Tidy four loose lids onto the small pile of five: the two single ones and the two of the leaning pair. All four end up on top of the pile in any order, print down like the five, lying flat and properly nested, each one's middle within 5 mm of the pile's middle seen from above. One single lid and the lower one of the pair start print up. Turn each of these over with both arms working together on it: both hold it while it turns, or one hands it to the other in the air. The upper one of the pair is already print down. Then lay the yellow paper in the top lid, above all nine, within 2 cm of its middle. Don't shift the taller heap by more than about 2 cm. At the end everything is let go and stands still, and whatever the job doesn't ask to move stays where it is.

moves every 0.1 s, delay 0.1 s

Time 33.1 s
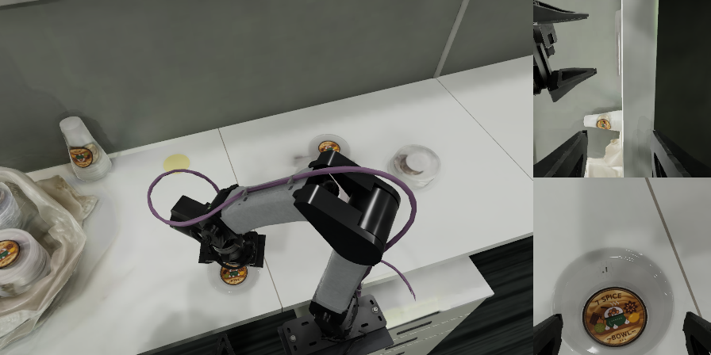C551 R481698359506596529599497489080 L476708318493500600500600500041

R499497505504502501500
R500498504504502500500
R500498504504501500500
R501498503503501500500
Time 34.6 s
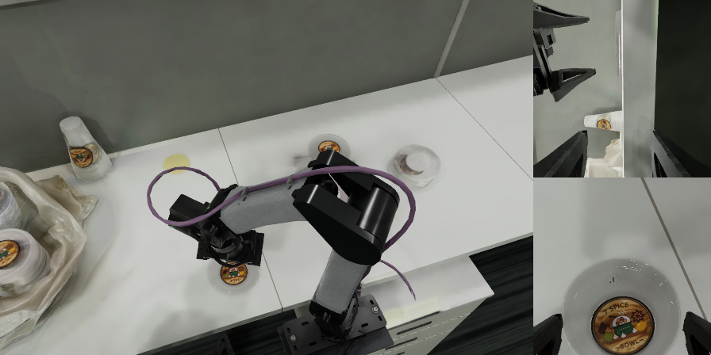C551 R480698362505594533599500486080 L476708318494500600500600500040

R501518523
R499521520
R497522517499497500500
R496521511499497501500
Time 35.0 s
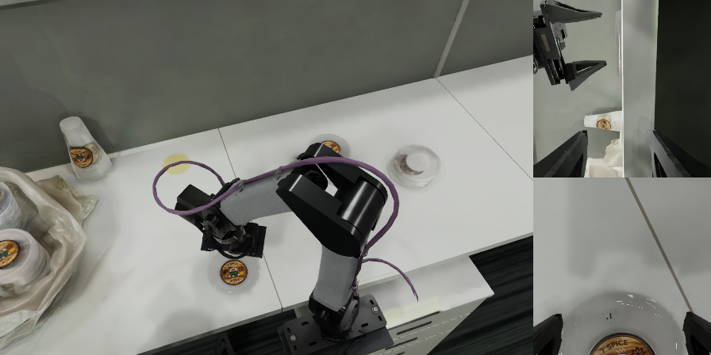C551 R481703369507594533599498485080 L476708318494500600500600500040

R497521506498497501500
R499517502498497500500
R499514500498498500500
R500510499
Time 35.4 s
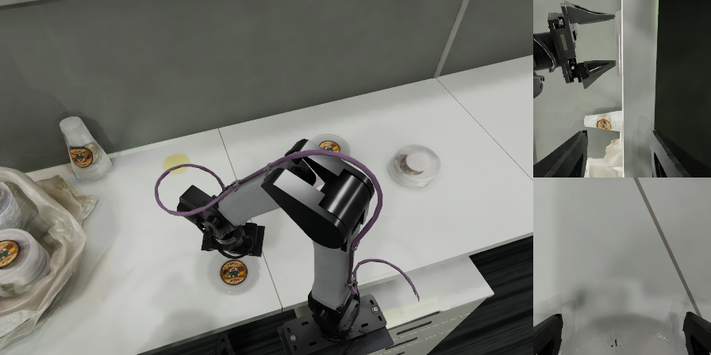C551 R480707371506594534599499486080 L476708318494500600500600500040

R500508498
R502507498497499500500
R502507497497499499500
R503507497497499499500
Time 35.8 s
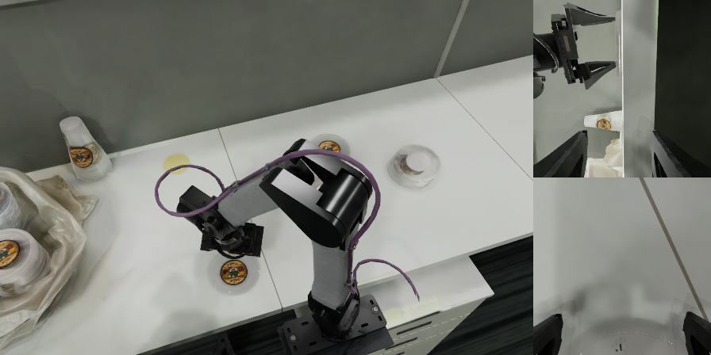C551 R480707371505594535599500486080 L476708318494500600500600500040

R503507497497499499500
R502506497497499499500
R501504498
R500502499
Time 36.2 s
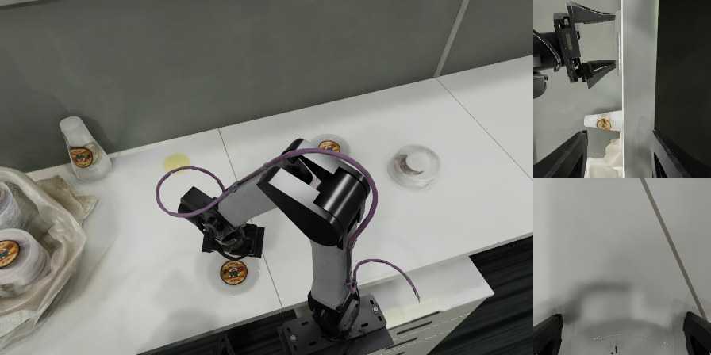C551 R481708371506594532599498487080 L476708318494500600500600500040

hold
hold
hold
R499500497
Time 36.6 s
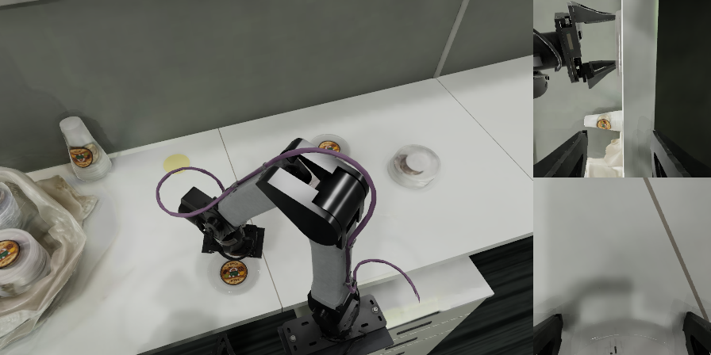C551 R481709370506595532599498487080 L476708318494500600500600500040

R499500493
R498500489500499501500
R498500487500498500500
R498501481500497500500
R498501477499496500500
R499502472499496500500
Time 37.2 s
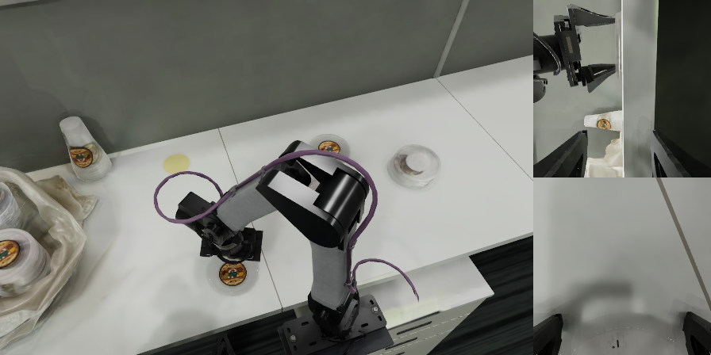C551 R479709367504594534600500491080 L476708318494500600500600500040

R499502468498497499500
R500502462498498499500
R502502458
R505502454497503499500
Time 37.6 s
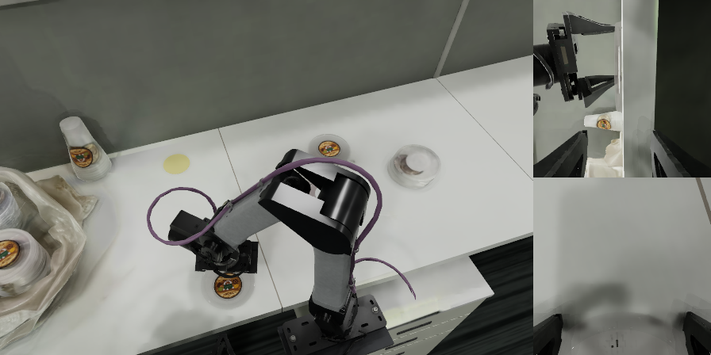C551 R476709359501593536600500497080 L476708318494500600500600500040

R507502452497506499500
R508501456497509499500
R510500461497511499500
R511500471496511499500
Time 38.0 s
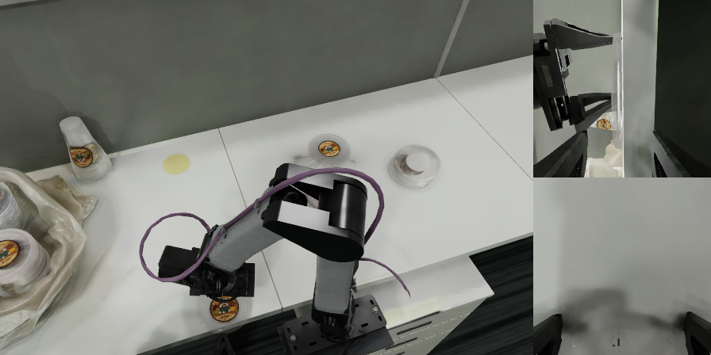C551 R476709346501593537600500496080 L476708318494500600500600500040

R510499478496511499500
R509499485497509499500
R507499489497506499500
R506499492497504499500
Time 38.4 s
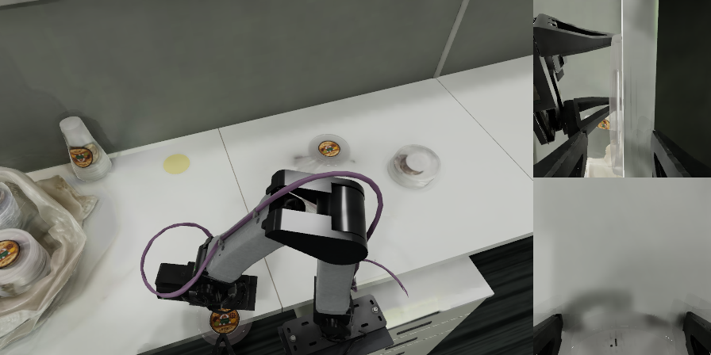C551 R477709342504594535599500490080 L476708318494500600500600500040

R505499493497503499500
R505499493497503499500
R505499493497502499500
R504499494
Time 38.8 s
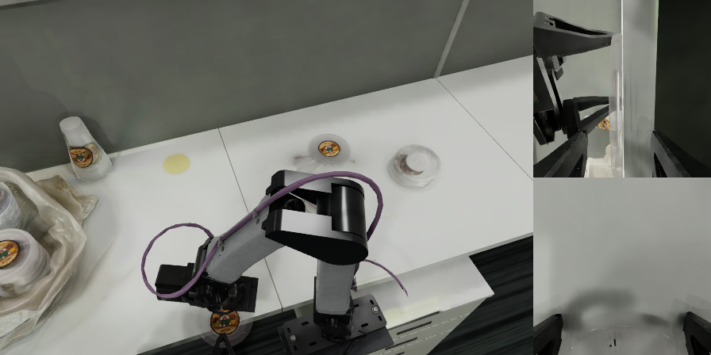C551 R477709341505594534599500487080 L476708318494500600500600500040

R503499496
R502499498
hold
hold
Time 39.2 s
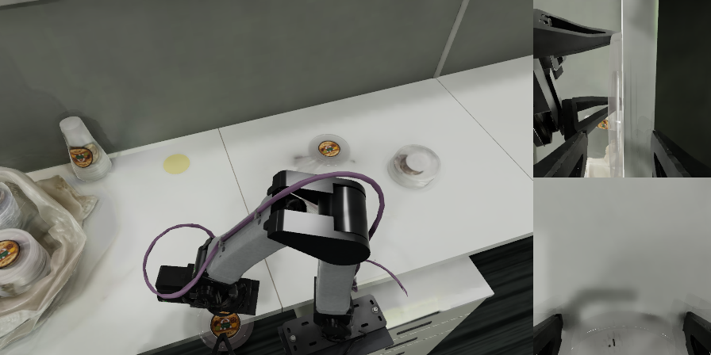C551 R478709340505595532599499486080 L476708318494500600500600500040

hold
R500499502
R500499502
R500499502
R500499502
R500500502
R499500502
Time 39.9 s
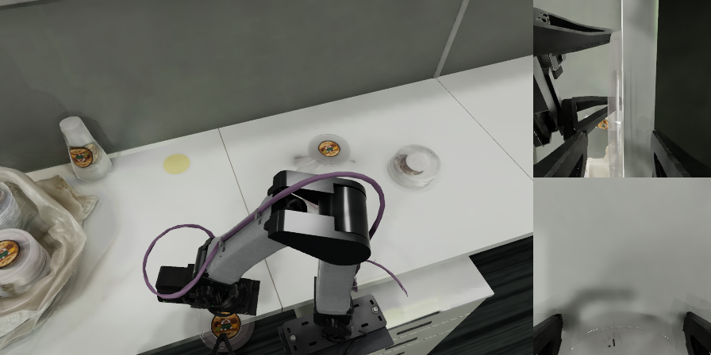C551 R478709340505595532599499487080 L476708318494500600500600500040

R499500502
hold
hold
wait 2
L501500501500500499460
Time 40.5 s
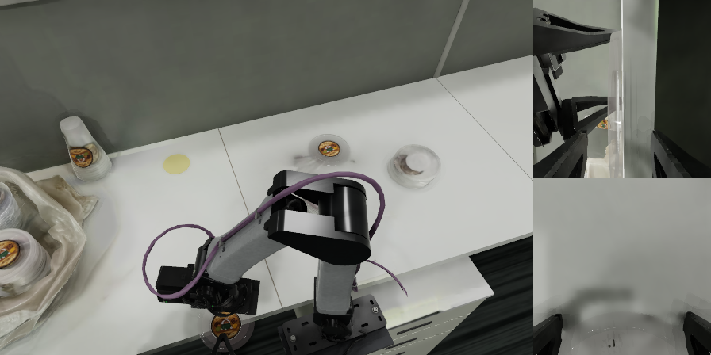C551 R478709340505595532599499487080 L476708318494500600500600500040

L501500500500500499460
L501500500500500499481
L501502500499501498495
L501503500499500497495
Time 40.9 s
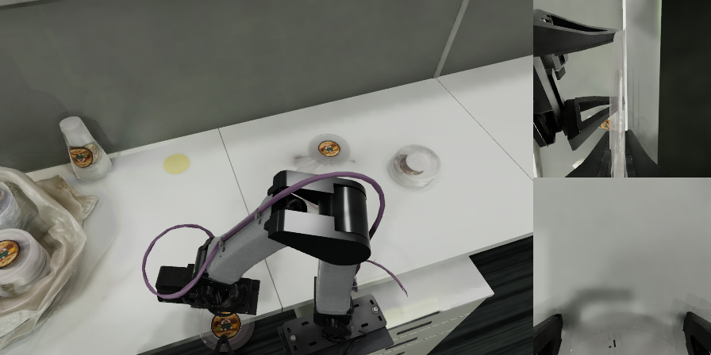C551 R478709340506595532599499487080 L476708318494499600498600501006

L501503500499500497495
L501503500
L501503500
R499492501498501501500 L501503500
R499484502496501501500 L501503500
R499471497491500502500 L501503500
R497461491486500503500 L501503500
R499466485485499503500 L501503500
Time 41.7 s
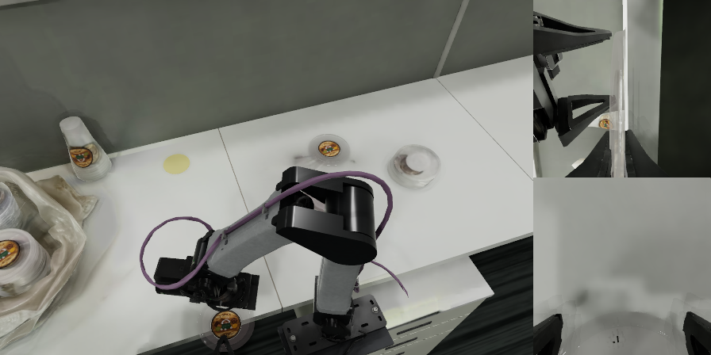C551 R477702341504596529599500486080 L476707318493499600499600500006

R502477481486498500500 L501503500
R507491483489498498500 L501503500
R507496487492499498500 L501503500
R503497491494500500500 L501503500
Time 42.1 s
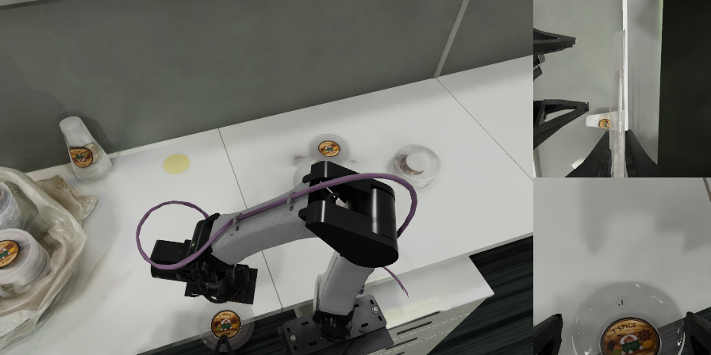C551 R477697338504598520599498487080 L476708318493500600499600500006

R500496493496500501500 L501503500
R498496495496500502500 L501503500
R498496495497500502500 L501503500
R497496496497500503500 L501503500
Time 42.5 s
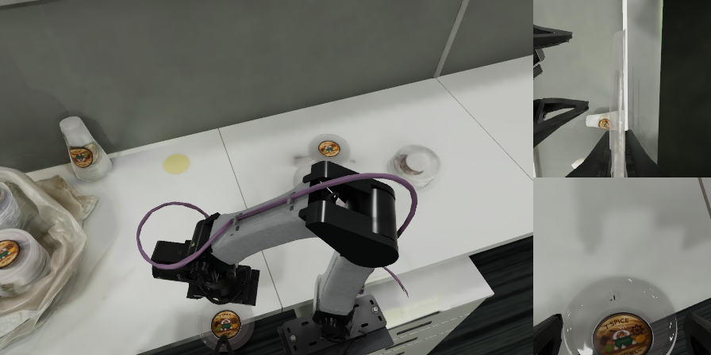C551 R478697337505598518599497487080 L476708318493500600499600500006

R497497498 L501503500
R498498499 L501503500
L501503500
L501503500
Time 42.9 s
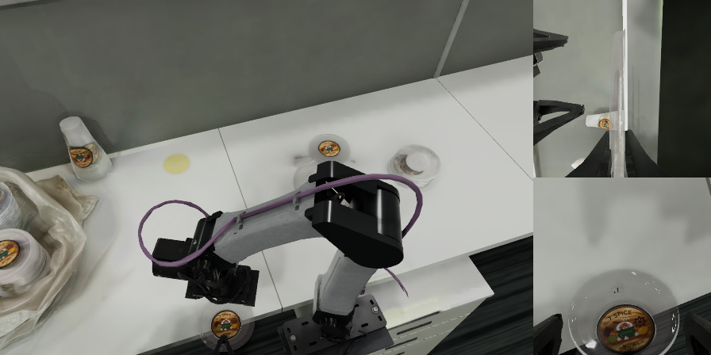C551 R477696336503599516599499487080 L476708318493500600499600500006

L501503500
R500492505 L501503500
R501483508 L501503500
R501468524497495498500 L500500501498499496495
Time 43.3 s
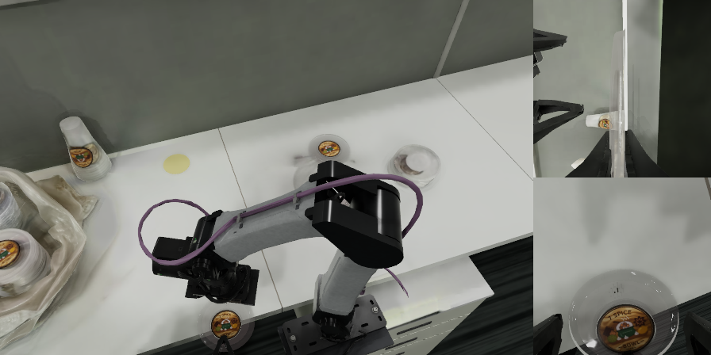C551 R477694337503599516599500486080 L476708318493500600499600500006

R503458538493489496500 L500498502497498492495
R506462548484478495500 L499490504495493483495
R509472546477467495500 L498484507493489476495
R510488537471458498460 L495478512492484467495
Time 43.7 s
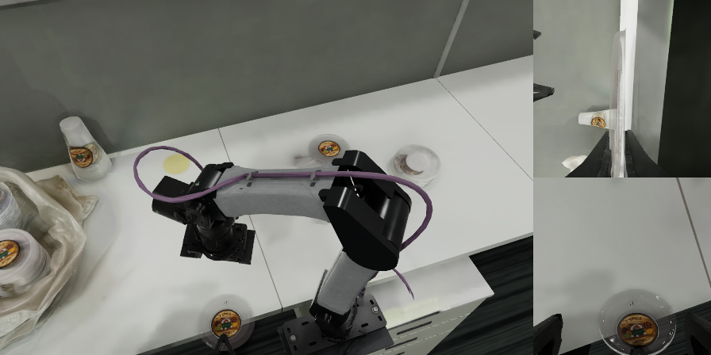C551 R476679355499600508600501493080 L476705319490506599513599496006

R508496530468452504460 L493474515492481463495
R503499524469450515465 L490474518493480462495
R499498523471451524485 L489474519495480462495
R496500519476454533492 L488475521496480462495
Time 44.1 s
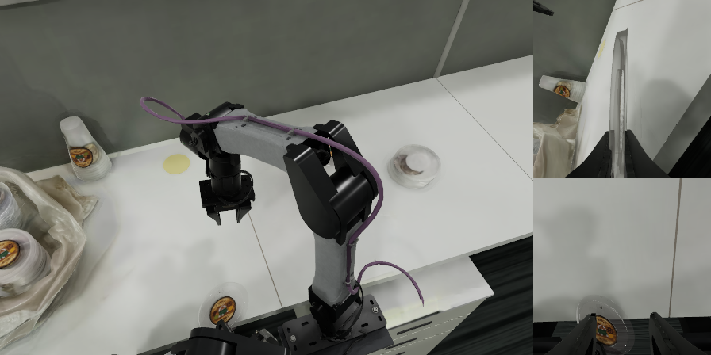C551 R478678371494598479595512529027 L475697324475523594556583494005

R493501518481457540500 L489476522498480461495
R490504514488461545500 L488478524500481461495
R487505513494465550500 L489480525501482461495
R484508509501470550500 L489482526503483461495
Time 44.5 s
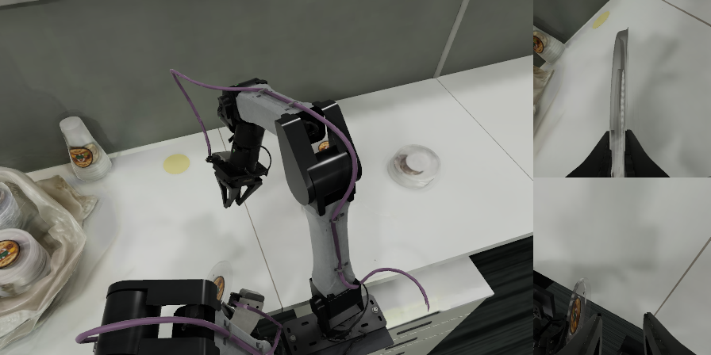C551 R479679380470587460568549554026 L472689332470538587587548509005

R482509507506475550500 L491483527504483461495
R480513499509482544500 L492486528507484462495
R480518492509487538500 L492488530508484462495
R482518489507492527500 L492491530510485462495
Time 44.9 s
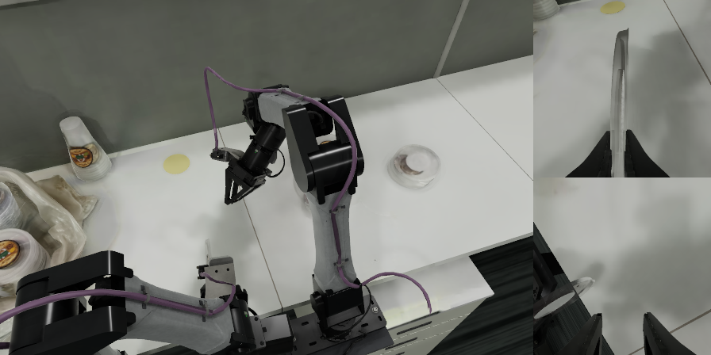C551 R477683381445572457533566567026 L469683341472547584595504530005

R484513491506495519500 L494491531513485460495
R486505496504497513500 L497492530515487462495
R489501497502499509500 L499493529516487463495
R491498497501499507500 L501494526515490468495
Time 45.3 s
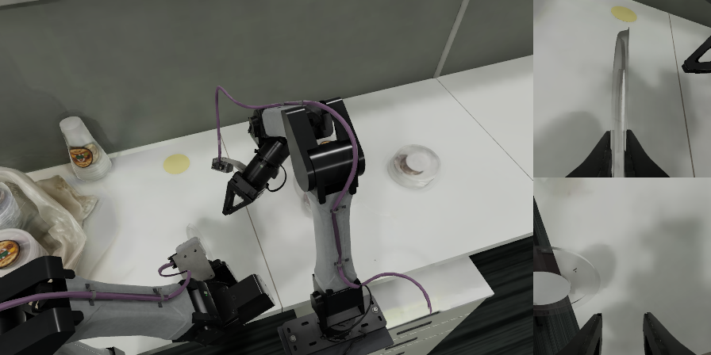C551 R475686380439567458523566572027 L465682350476546585583464543005

R493498495499500505500 L502494523515491472495
R494498494499500504500 L503494517512493479495
R494498493498500504500 L503494512510495484495
R495498494498500503500 L502496508506497490495
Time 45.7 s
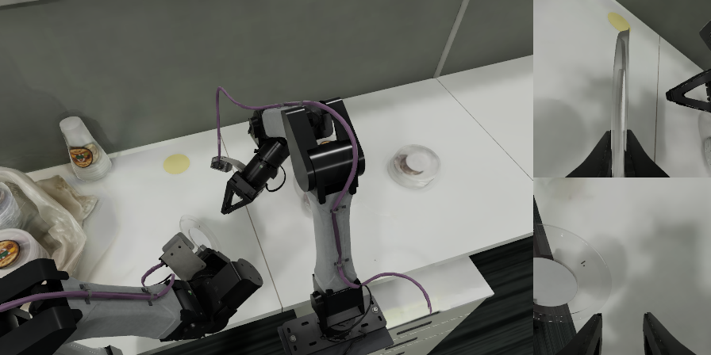C551 R474687380437566458521566572027 L465680355480541589569441542005

R496497497 L499500504503498495495
R498498499 L498501502501498498495
L497502501
L496502501
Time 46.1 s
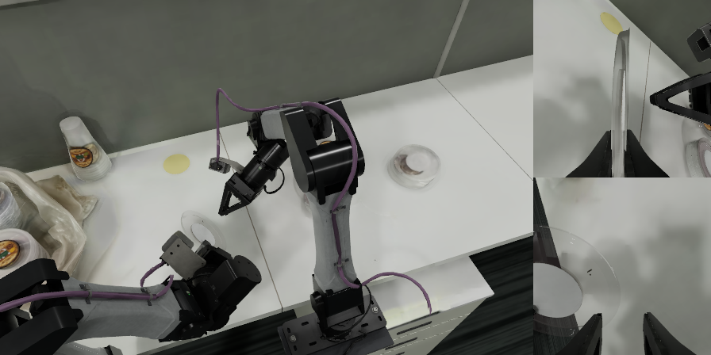C551 R473686379436564458520567572026 L466680356481539590566437541005

L497502501
L497502500
L498502499
L498502499
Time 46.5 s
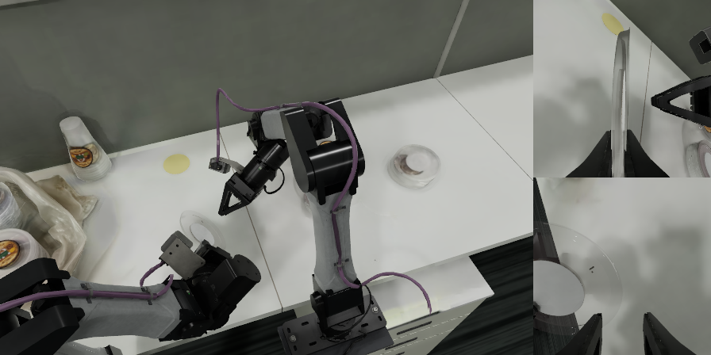C551 R473686379436564458520567572026 L466680357480539590565436542005

L498501500
hold
hold
hold
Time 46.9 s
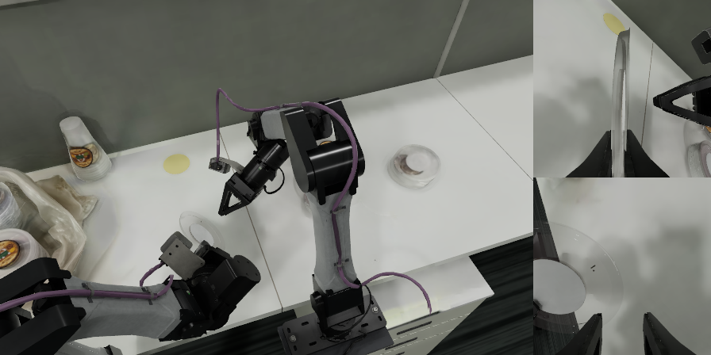C551 R473686379436564458520567571026 L465680357480540590565437542005

hold
R498503498
R495506495
R490512491501500499500
R486515490503500499500
R485514493503501499500
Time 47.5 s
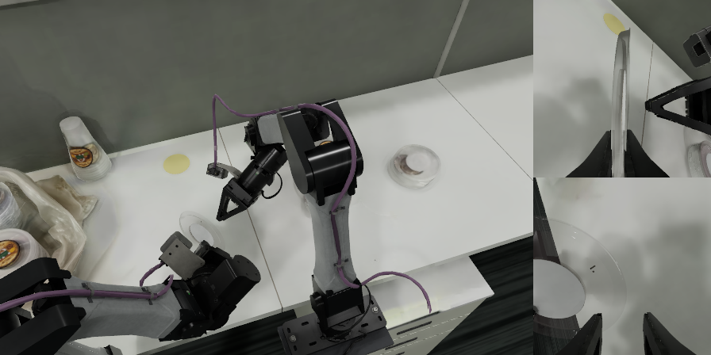C551 R471689375437564456520568571026 L465680357480540590565437542005

R486512498504502499500
R490509504504502500500
R493506505504502500500
R496504506503502500500
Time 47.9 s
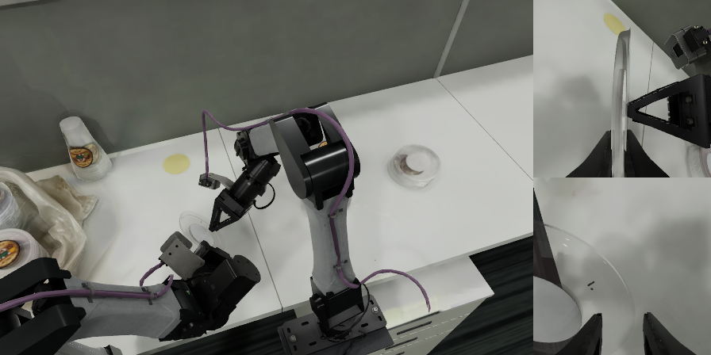C551 R468692373437565457521567571026 L465680357480540589565437543005

R497503504
R498502504
R499501503 L502499500
R499501503 L502499500
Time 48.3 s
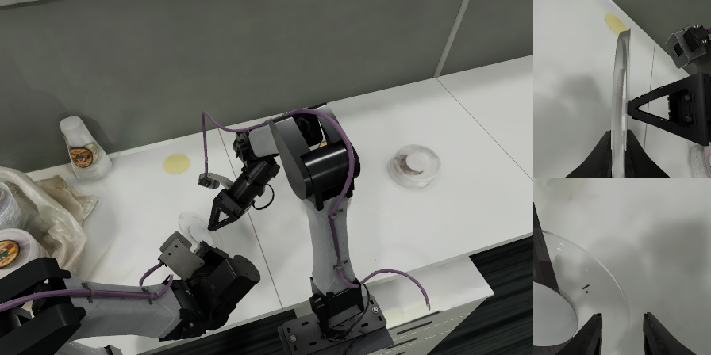C551 R467692373437565458522567571026 L465680356479540589565438543005

R499501503 L502499500
R499501502 L502499500
R500501502 L502499500
L502499501
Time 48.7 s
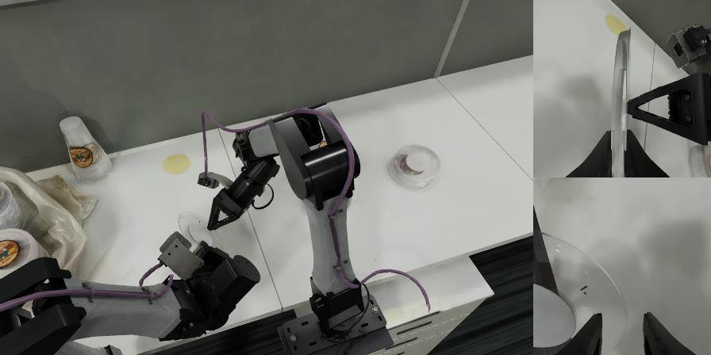C551 R467692374437566459522566572026 L464680356479540589565438543005

hold
hold
L501499501
L501499500
L501499500
L502499500
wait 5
R500500500500500500492
R500500500500500500492
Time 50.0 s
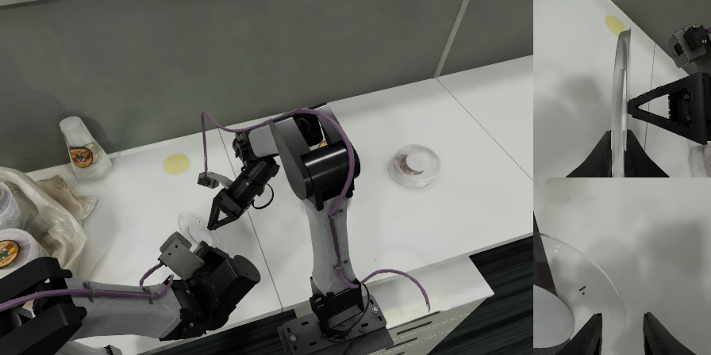C551 R467692374437566459522565572023 L464681356479540589565438543005

R500501500500500500486
R500501500500500500488
R500500500500500500490
R500500500500500500494
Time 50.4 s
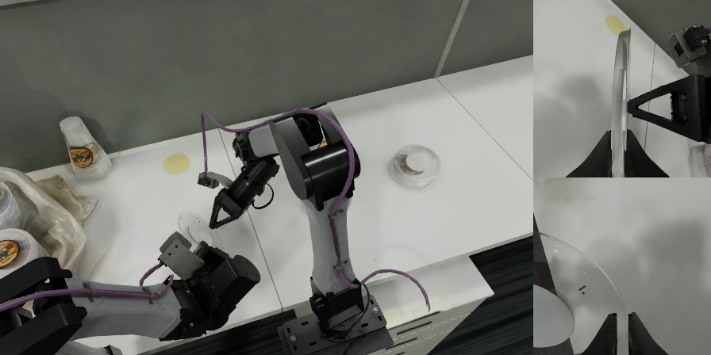C551 R467693374437566459522565572005 L464681356479540589565438543005

R500500500500500500495
hold
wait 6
L501499501501500499536
L501499501501500499536
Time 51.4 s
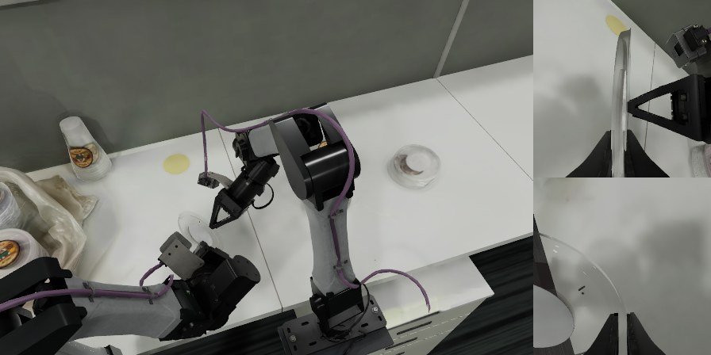C551 R467693374437566459522565572004 L465680357479539590565437543014

L500500500500500500525
L496503498498500503500
L496503498498500504500
L496503498498500504500
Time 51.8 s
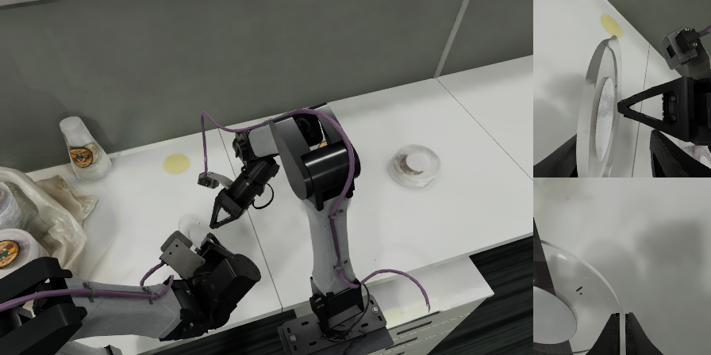C551 R467693374437567460522565573003 L466679357480538590563434541039

L496503498498500503500
L496503498498500503500
L497502499
R501498506 L499501497497501505500
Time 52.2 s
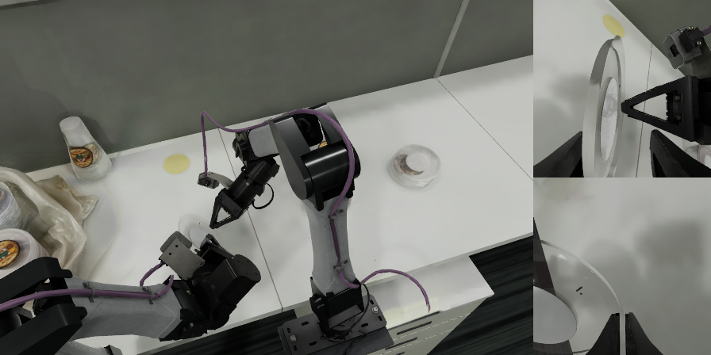C551 R467693374437567460522565573003 L465680357479539590564436542039

R502495513 L500501495496502507500
R516491522500509493498 L503501488492506515500
R529491527500516485498 L505501481489509523500
R547493525499527476498 L506503473485512533500
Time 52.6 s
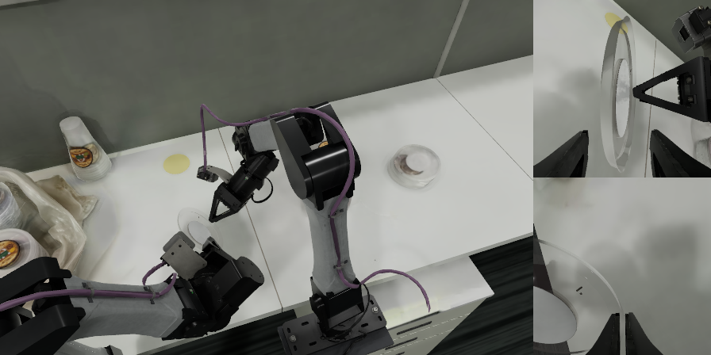C551 R469691379438569464527563573003 L467680354480543588573446543039

R555488524499534471498 L503506468484514541500
R560488520499538468498 L498511465484514548500
R564494516497541466498 L492516463485514552500
R569500512494543466498 L490516464488514552500
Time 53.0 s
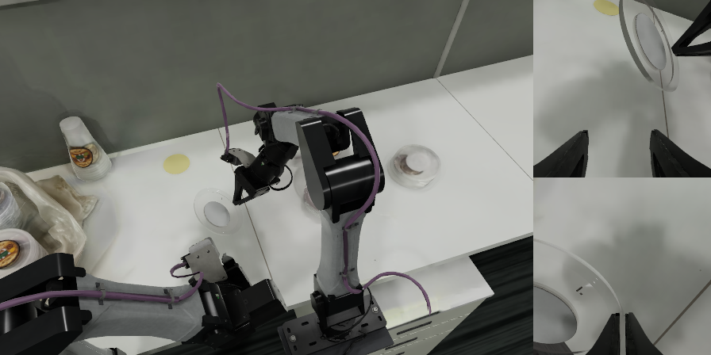C551 R485685387449585486564548560003 L474682344479548585593483533039

R572503510493545466498 L489513465491514551500
R577502510494545467498 L489512467495515551500
R579502509494544468498 L490511469497515550500
R586502509495539472498 L491512472500516550500
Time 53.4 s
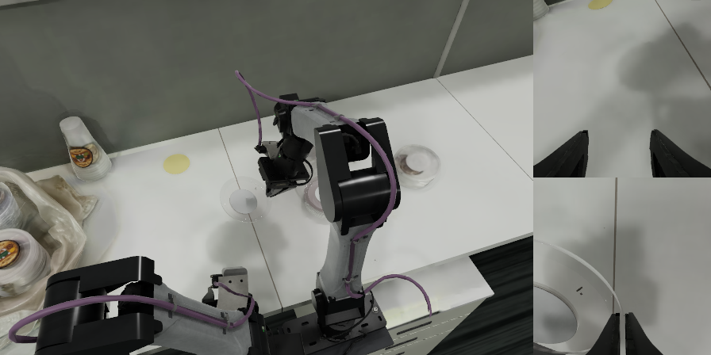C551 R505685391474597498594525524003 L475689332473544586594532514039

R590502511496535475498 L492512474501516549500
R589505513498523482498 L493513477503517549500
R585509513499513488498 L493514479505518549500
R569519510498504493498 L494516483507518550500
